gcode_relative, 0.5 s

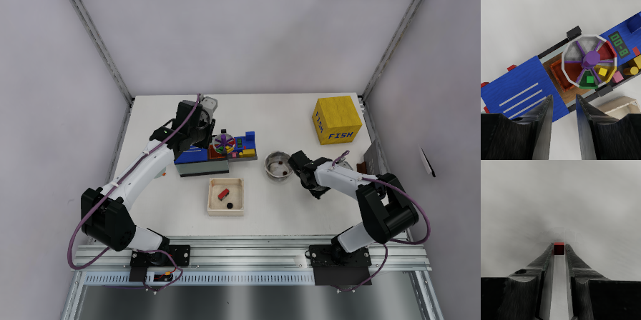R 236 -272 45, 30 -56 -77, -89 -46 -2, 11. L 360 145 216, 69 -28 -67, -40 -92 -2, 23. Camera -177 15 966, 51 2 -86, 0 -100 -2

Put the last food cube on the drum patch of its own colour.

T1 G91 G1 X42.5 Y103.9 Z71.3 A15.9 B4.5 C29.7 S0.0
T2 G91 G1 X14.9 Y114.9 Z-20.7 A2.5 B1.3 C-2.5 S23.6
